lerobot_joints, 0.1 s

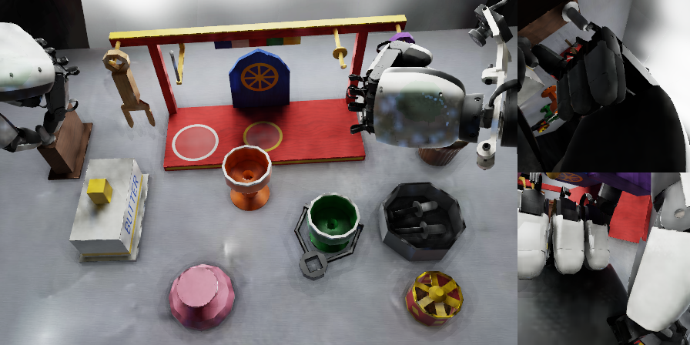R joints -43 -76 96 -61 49 -94, 582 -137 91, 65 4 -76, 3 -100 -3, 29, tips 44 101 68, 46 46 74, 27 74 5, 40 74 -9, 51 73 -27. L joints 43 -65 110 66 -46 1, 525 313 74, -32 -38 -87, 76 -65 0, 8, tips 36 -89 66, 34 -54 68, 12 -75 5, 24 -76 -10, 38 -78 -26. Camera 168 25 491, 56 3 -82, -2 -100 -5
{"right_j1.pos": -43.4, "right_j2.pos": -75.9, "right_j3.pos": 96.0, "right_j4.pos": -60.8, "right_j5.pos": 48.8, "right_j6.pos": -93.8, "right_grip.pos": 31, "right_thumb_x.pos": 43.7, "right_thumb_y.pos": 101.2, "right_thumb_z.pos": 68.1, "right_index_x.pos": 45.6, "right_index_y.pos": 46.0, "right_index_z.pos": 73.6, "right_middle_x.pos": 26.9, "right_middle_y.pos": 74.4, "right_middle_z.pos": 4.5, "right_ring_x.pos": 40.2, "right_ring_y.pos": 74.3, "right_ring_z.pos": -9.0, "right_little_x.pos": 51.3, "right_little_y.pos": 72.9, "right_little_z.pos": -27.1, "left_j1.pos": 42.6, "left_j2.pos": -65.2, "left_j3.pos": 110.2, "left_j4.pos": 66.4, "left_j5.pos": -46.1, "left_j6.pos": 1.2, "left_grip.pos": 8, "left_thumb_x.pos": 36.3, "left_thumb_y.pos": -89.3, "left_thumb_z.pos": 65.9, "left_index_x.pos": 34.4, "left_index_y.pos": -53.9, "left_index_z.pos": 67.5, "left_middle_x.pos": 12.3, "left_middle_y.pos": -74.6, "left_middle_z.pos": 4.9, "left_ring_x.pos": 24.2, "left_ring_y.pos": -76.5, "left_ring_z.pos": -9.7, "left_little_x.pos": 38.0, "left_little_y.pos": -77.5, "left_little_z.pos": -25.9}

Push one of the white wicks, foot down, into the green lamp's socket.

{"right_j1.pos": -43.4, "right_j2.pos": -75.9, "right_j3.pos": 96.0, "right_j4.pos": -60.8, "right_j5.pos": 48.8, "right_j6.pos": -93.8, "right_grip.pos": 38, "right_thumb_x.pos": 43.8, "right_thumb_y.pos": 100.5, "right_thumb_z.pos": 68.0, "right_index_x.pos": 45.6, "right_index_y.pos": 46.3, "right_index_z.pos": 73.6, "right_middle_x.pos": 26.8, "right_middle_y.pos": 74.4, "right_middle_z.pos": 4.5, "right_ring_x.pos": 40.2, "right_ring_y.pos": 74.3, "right_ring_z.pos": -9.0, "right_little_x.pos": 51.3, "right_little_y.pos": 72.9, "right_little_z.pos": -27.1, "left_j1.pos": 42.6, "left_j2.pos": -65.2, "left_j3.pos": 110.2, "left_j4.pos": 66.4, "left_j5.pos": -46.1, "left_j6.pos": 1.2, "left_grip.pos": 0, "left_thumb_x.pos": 36.3, "left_thumb_y.pos": -89.3, "left_thumb_z.pos": 65.9, "left_index_x.pos": 34.4, "left_index_y.pos": -53.8, "left_index_z.pos": 67.6, "left_middle_x.pos": 12.3, "left_middle_y.pos": -74.6, "left_middle_z.pos": 4.9, "left_ring_x.pos": 24.2, "left_ring_y.pos": -76.5, "left_ring_z.pos": -9.7, "left_little_x.pos": 37.9, "left_little_y.pos": -77.5, "left_little_z.pos": -25.9}
